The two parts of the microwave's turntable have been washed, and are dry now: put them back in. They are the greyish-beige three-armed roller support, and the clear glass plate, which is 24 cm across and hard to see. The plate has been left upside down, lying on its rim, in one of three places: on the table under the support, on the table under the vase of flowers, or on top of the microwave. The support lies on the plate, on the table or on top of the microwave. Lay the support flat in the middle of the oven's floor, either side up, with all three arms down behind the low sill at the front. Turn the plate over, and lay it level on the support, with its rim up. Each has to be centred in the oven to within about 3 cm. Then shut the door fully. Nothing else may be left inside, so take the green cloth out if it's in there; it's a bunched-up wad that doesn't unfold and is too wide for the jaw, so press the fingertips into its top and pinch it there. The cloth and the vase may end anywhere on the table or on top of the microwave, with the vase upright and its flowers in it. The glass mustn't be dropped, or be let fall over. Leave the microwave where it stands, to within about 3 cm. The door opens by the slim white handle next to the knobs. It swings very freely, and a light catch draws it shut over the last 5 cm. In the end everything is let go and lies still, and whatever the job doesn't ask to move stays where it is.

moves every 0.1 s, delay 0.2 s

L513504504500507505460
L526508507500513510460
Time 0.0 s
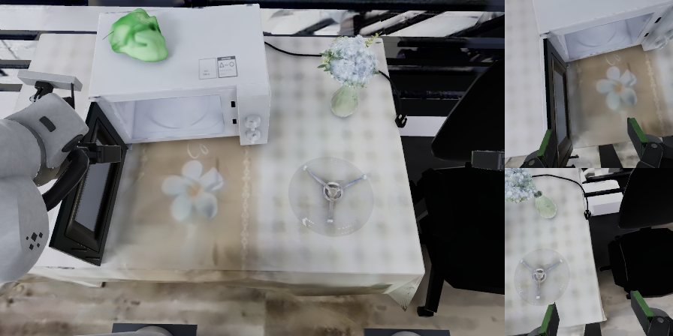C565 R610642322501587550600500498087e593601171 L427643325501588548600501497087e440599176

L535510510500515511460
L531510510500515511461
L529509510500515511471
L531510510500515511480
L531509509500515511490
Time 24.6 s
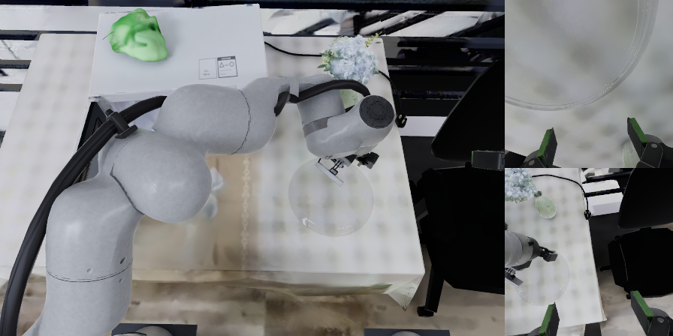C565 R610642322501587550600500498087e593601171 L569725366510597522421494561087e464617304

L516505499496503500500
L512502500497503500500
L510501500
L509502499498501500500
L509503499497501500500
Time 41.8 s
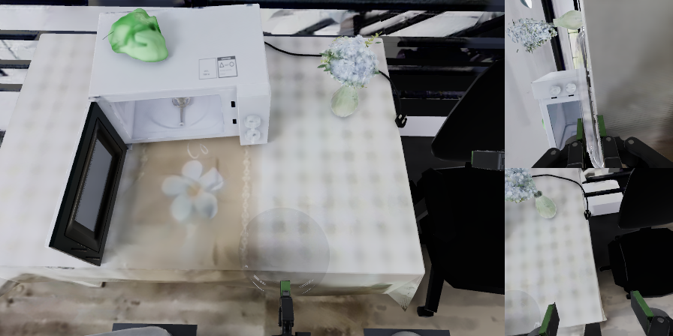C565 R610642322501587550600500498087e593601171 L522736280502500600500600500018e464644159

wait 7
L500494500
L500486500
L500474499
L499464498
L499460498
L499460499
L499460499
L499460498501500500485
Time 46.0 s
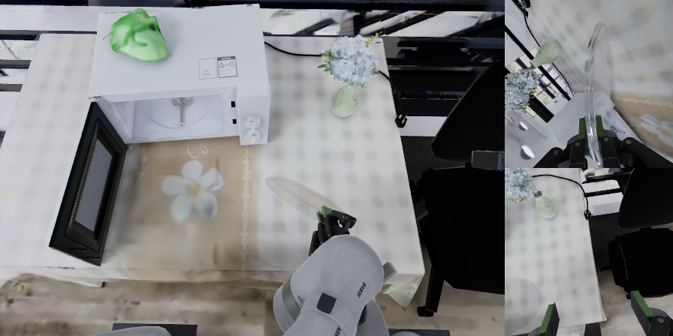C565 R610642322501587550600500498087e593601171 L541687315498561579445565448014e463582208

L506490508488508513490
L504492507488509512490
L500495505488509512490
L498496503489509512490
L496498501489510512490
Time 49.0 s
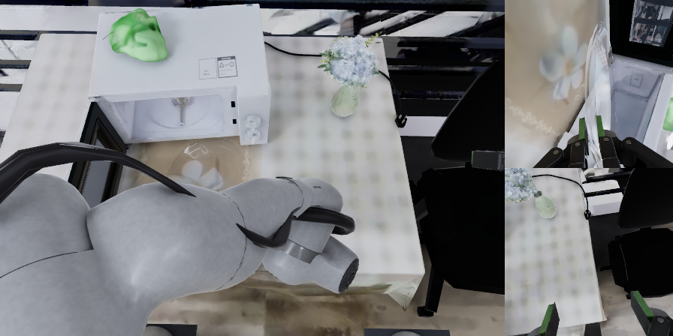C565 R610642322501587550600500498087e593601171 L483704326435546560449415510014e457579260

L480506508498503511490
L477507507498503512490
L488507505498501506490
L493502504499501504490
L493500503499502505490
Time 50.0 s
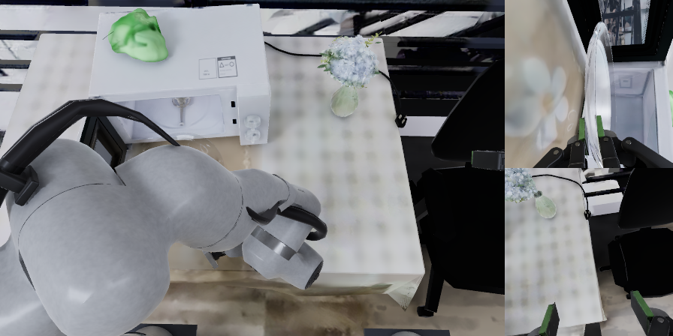C565 R610642322501587550600500498087e593601171 L467710331428532562473405517014e458585274

L495501502499501503490
L495501502499500503490
L498501501
hold
L503498500
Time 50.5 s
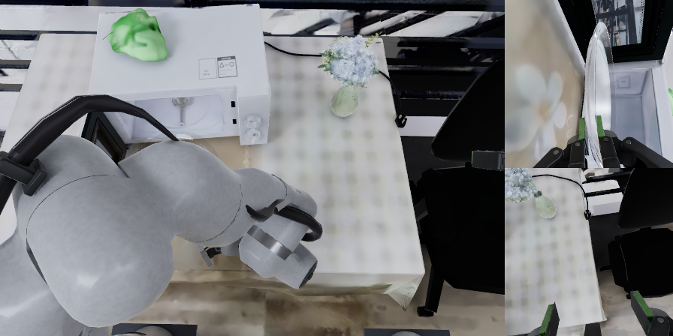C565 R610642322501587550600500498087e593601171 L464712332427529562477404519014e458586276

L502499499
hold
hold
hold
hold
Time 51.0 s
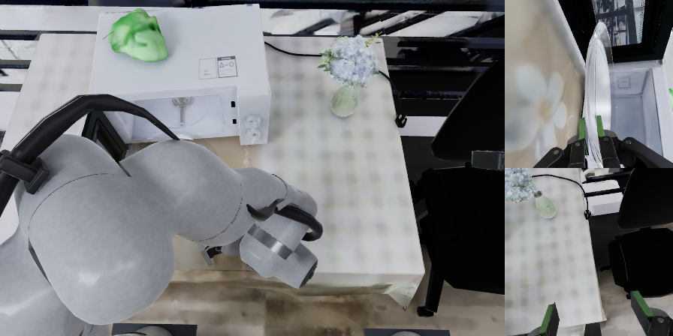C565 R610642322501587550600500498087e593601171 L465711331427529562477404519014e458586277

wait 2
L497502514500503500490
L493505529500505501490
L492506530500504500490
L492508528500503499490
L497506530500505500490
L496505530500505500490
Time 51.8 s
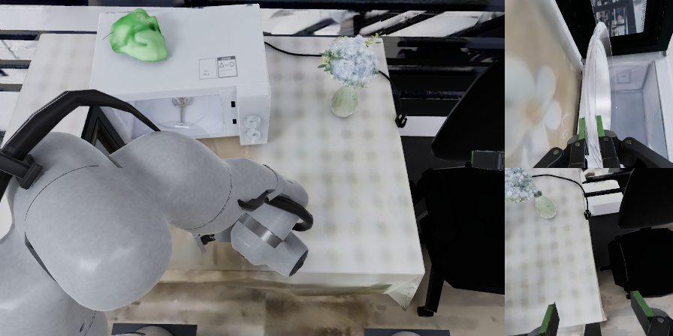C565 R610642322501587550600500498087e593601171 L462713342431529566479404520014e456587279

L493508531499504500490
L495507533500505500490
L496505529500504500490
L495506528499504499490
L496505531500506499490
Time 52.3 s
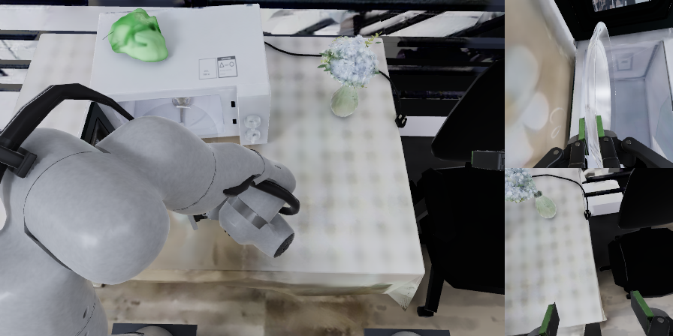C565 R610642322501587550600500498087e593601171 L459715359436528571481404521014e452590284

L496504526500505500490
L494506527499504500490
L496505530499505499490
L497502526500504499490e499503504
L494505525499503499490e498504505
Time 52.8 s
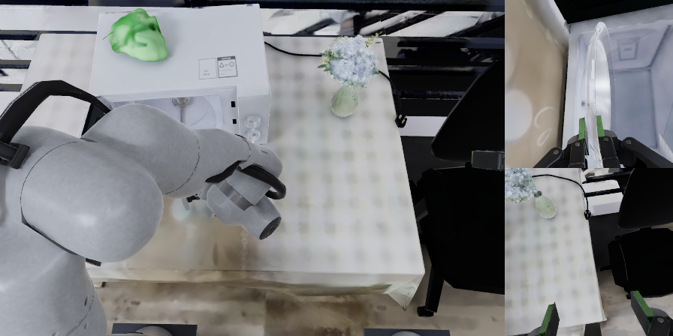C565 R610642322501587550600500498087e593601171 L457715372442528577483404523014e449592287

L498505527500505500490
L499503525500505500490
L493505526499504499490
L496505525499505499490
L497503525500504500490
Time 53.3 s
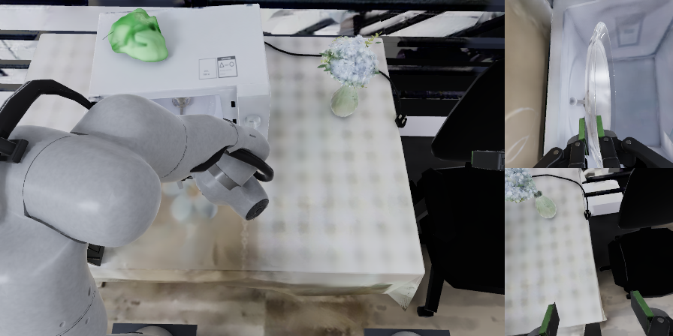C565 R610642322501587550600500498087e593601171 L455717384447529579484404524014e447594290

L495506520499502500490
L498506516499503499490
L498504517499503499490
L496504514498503499490
L498505510
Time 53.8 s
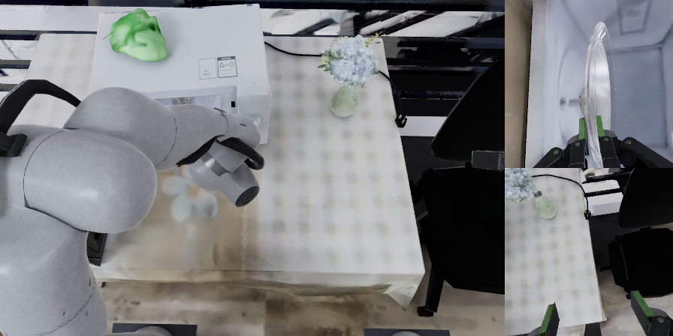C565 R610642322501587550600500498087e593601171 L453717395451530582485405526014e444596293

L500503506
L499505504498501499490
L499508504496501498490
L498508505496501497490
L498508505496500498490
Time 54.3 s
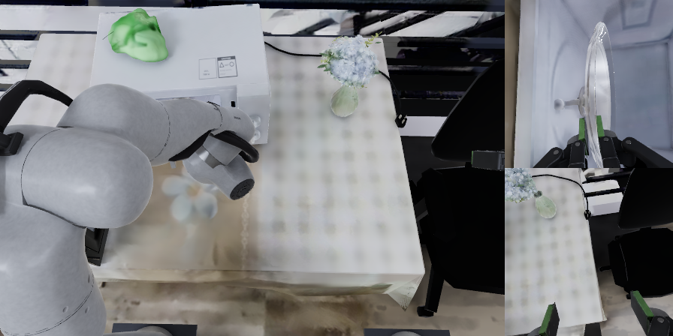C565 R610642322501587550600500498087e593601171 L453719398454534582484406529014e443597294

L500509502495500498490
L500507501497500498490
L499503501
L499503499
L500503498
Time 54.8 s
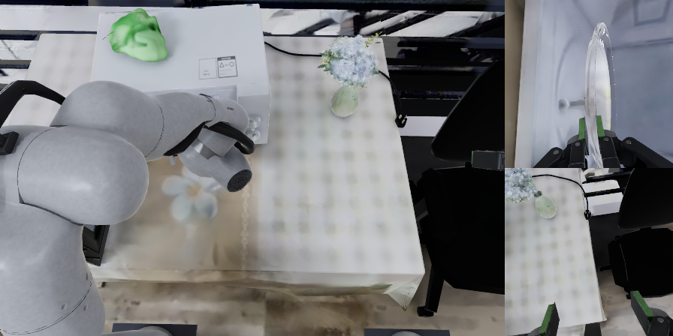C565 R610642322501587550600500498087e593601171 L452721400454539580481408534014e441597294

L500503499
L500503499
L500502499
L500502499
L500502499
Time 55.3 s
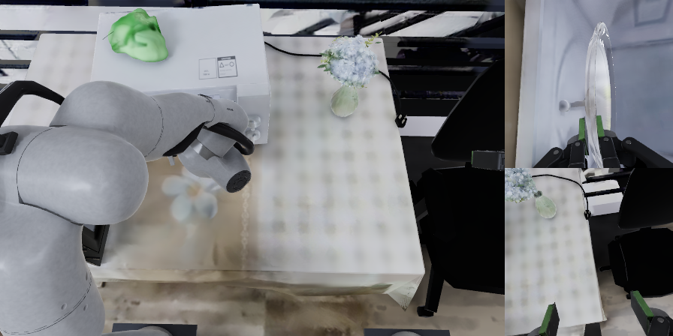C565 R610642322501587550600500498087e593601171 L452721399455539580481408534014e441597294

L500502499
L500502499
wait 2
L500501499499500500514
L500501499499500500512
L500501500500500500512
L499496503
L500498502
hold
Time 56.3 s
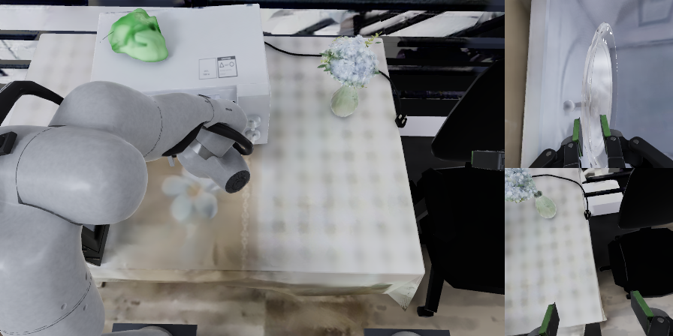C565 R610642322501587550600500498087e593601171 L452722399455539580480408534026e441597294

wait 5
L504497493
L507494487
L511490479
L511488477
L512487473
L514485470
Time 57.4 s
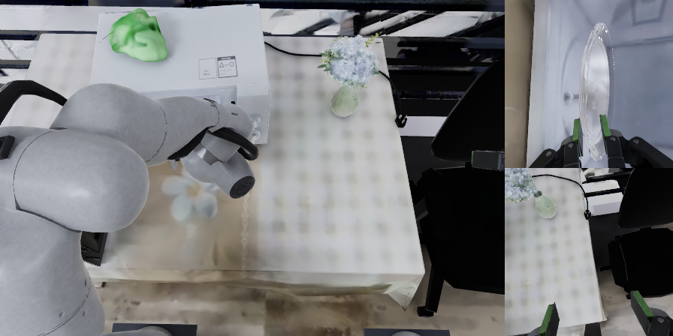C565 R610642322501587550600500498087e593601171 L456718393455539581481408534026e443594290

L512487473
L501484473500494496500
L490480473501488493500
L480477479501485491500
L474480487502484490500
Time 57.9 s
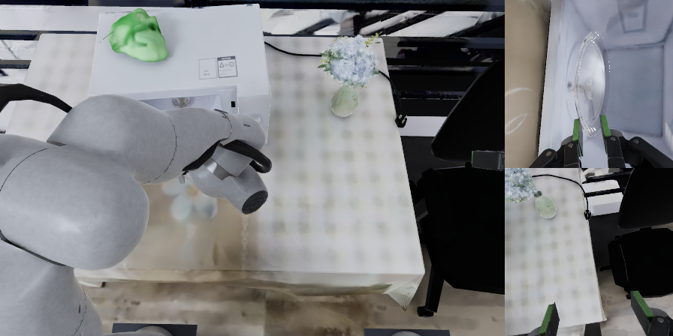C565 R610642322501587550600500498087e593601171 L459710380450540577474408530026e446586280

L469487492501483489500
L472486492501484489500
L477483490502484489500
L476483489502484489500
L478485487502484489500
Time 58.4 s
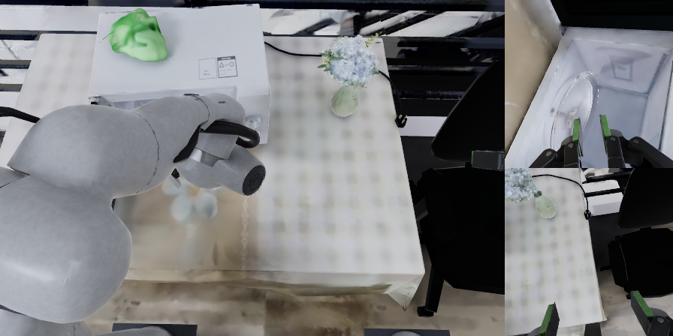C565 R610642322501587550600500498087e593601171 L445699376438547563450415514026e445580268

L480484487502484489500
L481483486502484490500
L482484486502484489500
L482485485502484489500
L483484485502484489500
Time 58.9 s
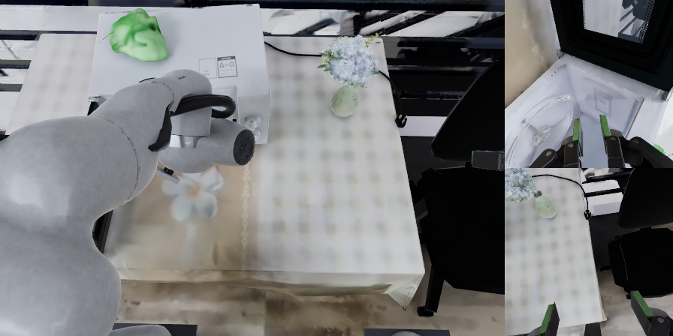C565 R610642322501587550600500498087e593601171 L434690370431556546434426491026e445576257

L482483485502485489500
L483483485502485488500
L482483484503485488500
L483483484503485488500
L482484484503485488500
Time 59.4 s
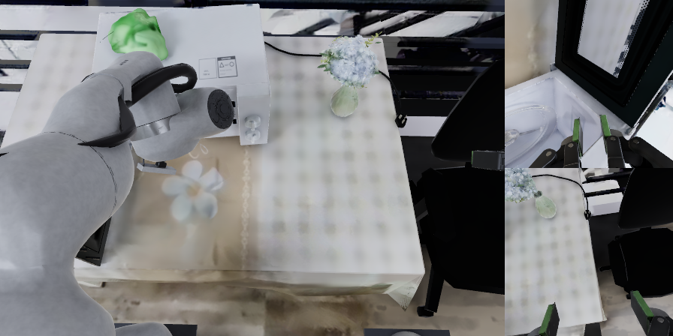C565 R610642322501587550600500498087e593601171 L425681363433568529426441467026e445573246

L482483484503485488500
L482484484503485488500
L483485484503485488500
L482488485503485488500
L482490485504485488500
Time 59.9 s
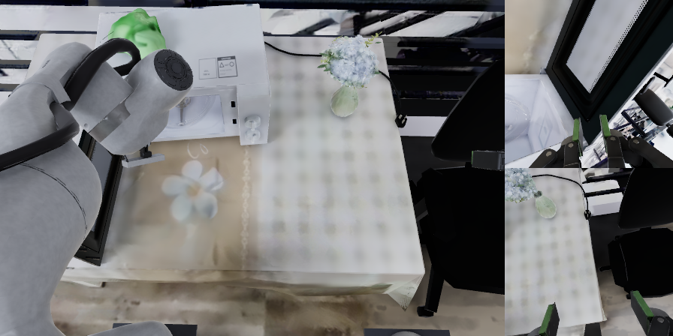C565 R610642322501587550600500498087e593601171 L415672355442580516429460442026e446573235

L482493485504485489500
L482494485503485489500
L482496485503485488500
L482498486504485488500
L482500486504485488500
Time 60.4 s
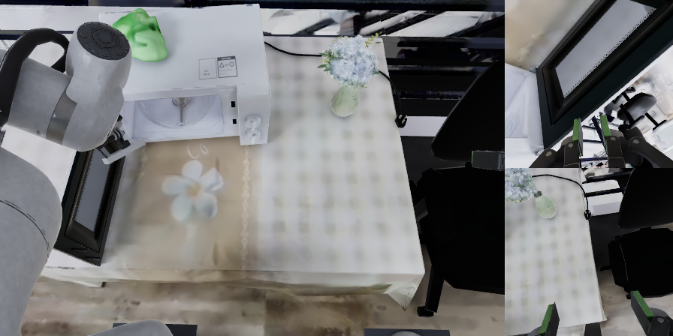C565 R610642322501587550600500498087e593601171 L405668348456589507443478421026e445573229

L483502486503485488500
L484502488503486489500
L487501490503488491500
L491501492502491493500
L495501495501495496500
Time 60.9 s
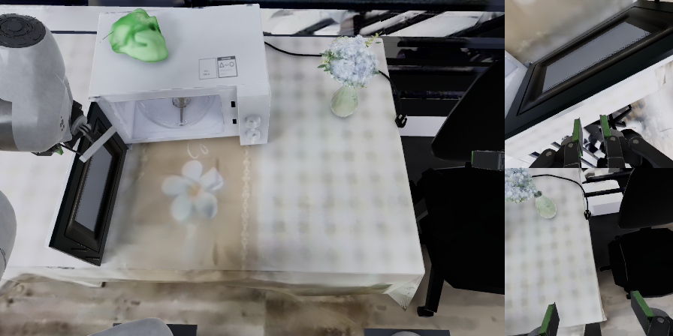C565 R610642322501587550600500498087e593601171 L396668341473596503464493407026e444573227

L495500496501496497500
L496501496502495497500
L494501495502495496500
L495501495502495496500
L495501496501495496500
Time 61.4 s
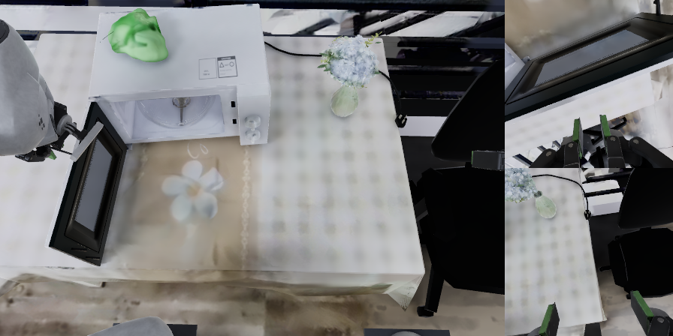C565 R610642322501587550600500498087e593601171 L393668339478598503471497404026e443573226

L494501496501495496500
L496500497501497497500
hold
hold
hold
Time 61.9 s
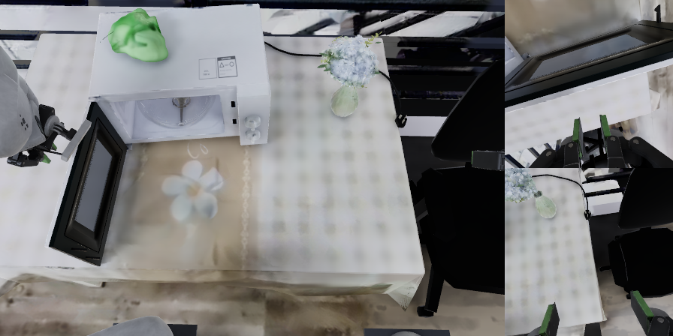C565 R610642322501587550600500498087e593601171 L391668337483598504477500403026e442573226

hold
L502515500
L502530500
L501529501
L505519501
L511511498
L519510497
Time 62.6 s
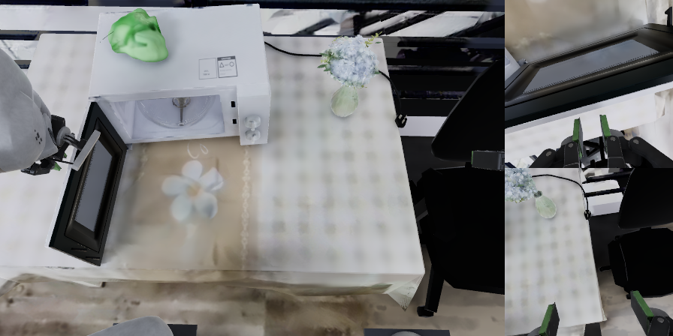C565 R610642322501587550600500498087e593601171 L392678337484599504477500403026e442573228

L522504497
L528499497
L531499497
L534500500
L535500503
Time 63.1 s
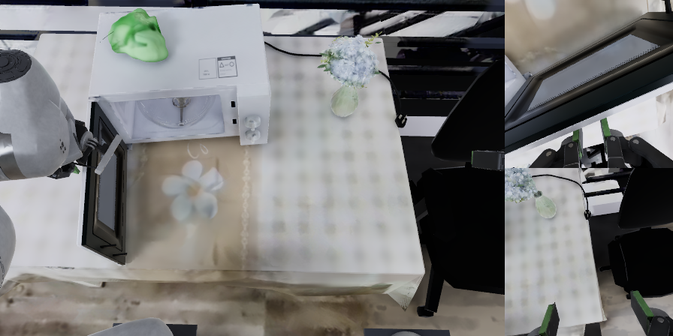C565 R610642322501587550600500498087e593601171 L406680336483599504477500403026e443573225

L523500502
L522500505
L525500508
L525500508
L522501511
